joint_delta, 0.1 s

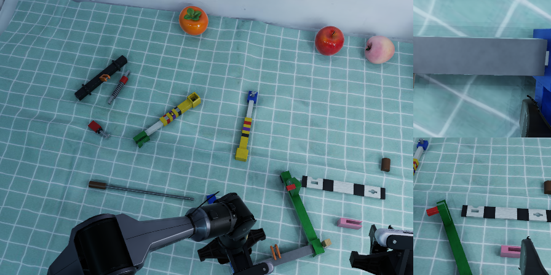R joints 0 34 -34 6 42 -8, 210 -283 237, 79 6 -62, 7 -100 -1, 24. L joints -56 115 -74 -12 56 101, 167 -28 24, -15 -8 -98, -46 89 0, 22. Camera -5 3 1022, 41 6 -91, 15 -99 0

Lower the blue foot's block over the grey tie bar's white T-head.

R500500500500500500499 L498503500503500496514
